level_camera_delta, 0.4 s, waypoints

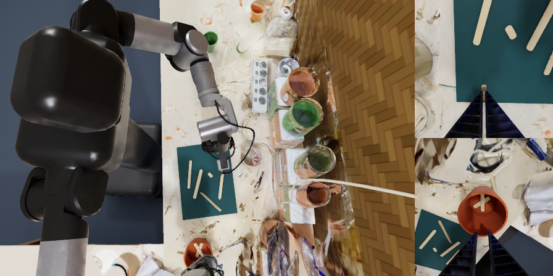R -33 934 -244, 0 100 0, -81 0 -59, 20. L 41 1056 154, 3 99 -17, -98 0 -18, 6. Camera 1102, 0 98 19, 100 0 0

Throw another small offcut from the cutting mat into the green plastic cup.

R500500500500500500499 L500486500499500500494
